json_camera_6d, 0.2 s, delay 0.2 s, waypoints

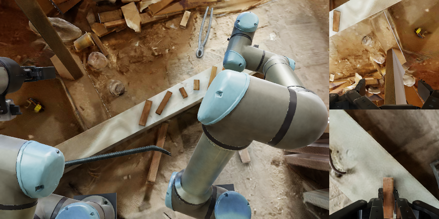R 297 -187 1081, 8 34 94, -31 90 -30, 17. L -336 -92 605, -7 -19 98, -100 6 -6, 87. Camera 1067, 4 -32 -95
{"right": {"position": [0.297, -0.187, 1.081], "rotation": [0.948, 0.267, -0.174, -0.309, 0.903, -0.300], "gripper": 0.017}, "left": {"position": [-0.336, -0.092, 0.605], "rotation": [0.050, 0.980, 0.190, -0.996, 0.062, -0.059], "gripper": 0.087}}

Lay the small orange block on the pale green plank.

{"right": {"position": [0.297, -0.187, 1.081], "rotation": [0.949, 0.269, -0.166, -0.309, 0.902, -0.303], "gripper": 0.041}, "left": {"position": [-0.336, -0.092, 0.605], "rotation": [0.050, 0.980, 0.190, -0.996, 0.062, -0.059], "gripper": 0.087}}
